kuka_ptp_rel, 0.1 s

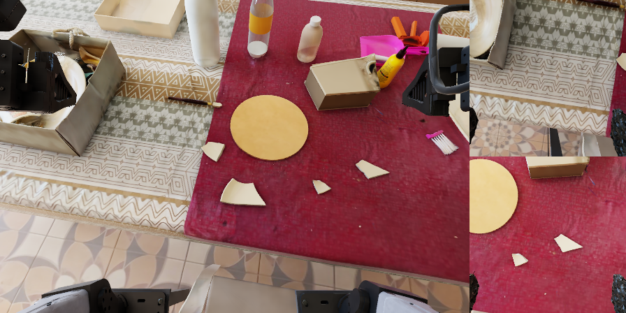R joints -14 76 99 -85 -6 -13, 271 -274 305, 48 -1 -88, 1 -100 1, 94. L joints 11 77 98 -85 6 11, 273 271 293, 44 -1 -90, -2 -100 0, 94. Camera 54 3 551, 46 -1 -89, 1 -100 1

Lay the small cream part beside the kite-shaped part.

R: PTP_REL {A1 0.64, A2 -0.50, A3 -2.12, A4 0.86, A5 0.26, A6 -0.05}
R: GRIP(61.4)
